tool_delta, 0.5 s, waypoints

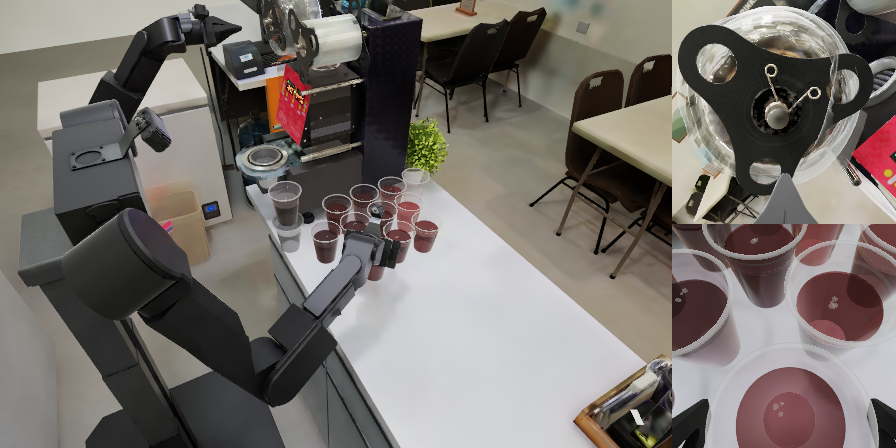R 98 779 789, 26 67 69, 93 0 -36, 89. L -257 359 1174, 94 1 33, 22 71 -67, 0. Camera 882, 0 66 75, 100 0 0

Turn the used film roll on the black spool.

R500500500500500500494 L500500500500500500500
